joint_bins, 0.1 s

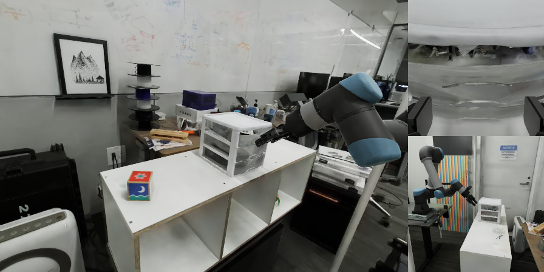R joints -199 -72 134 -197 -77 -13, 586 -1 437, 72 -1 -69, -2 -100 0, 67. Camera 250 544 654, 72 -60 -34, -61 -78 8

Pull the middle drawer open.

128 132 128 123 128 128 201
